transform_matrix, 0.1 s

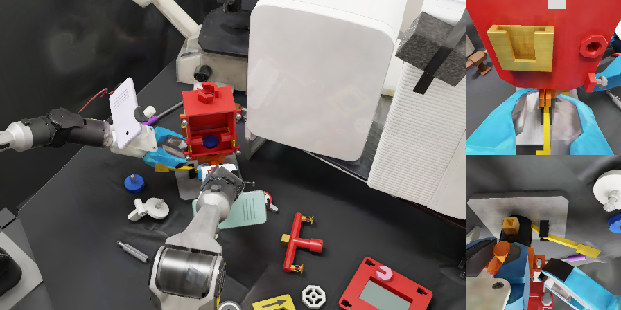R 446 -15 90, 46 45 -76, -70 72 0, 21. L 445 64 103, 63 -59 -50, -69 -72 -2, 22. Camera -191 -482 1119, 53 34 -78, 54 -84 0
right matrix: -0.547 -0.697 0.463 0.446 -0.533 0.717 0.450 -0.015 -0.646 0.000 -0.764 0.090; gripper: 0.021
left matrix: 0.350 -0.694 0.630 0.445 -0.359 -0.720 -0.594 0.064 0.865 -0.018 -0.501 0.103; gripper: 0.022

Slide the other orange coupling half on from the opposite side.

right matrix: -0.546 -0.698 0.463 0.446 -0.533 0.716 0.451 -0.016 -0.646 -0.001 -0.763 0.090; gripper: 0.000
left matrix: 0.360 -0.697 0.619 0.445 -0.349 -0.717 -0.604 0.059 0.865 0.002 -0.502 0.098; gripper: 0.023
